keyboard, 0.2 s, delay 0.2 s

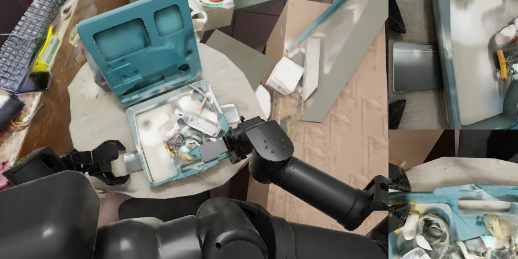R 127 799 128, -3 100 -7, -37 5 93, 17. L -240 859 109, 48 87 12, 24 0 -97, 95. Camera 858, 0 96 27, 100 0 0

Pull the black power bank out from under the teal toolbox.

R> a1 r11 w2 k2 x17
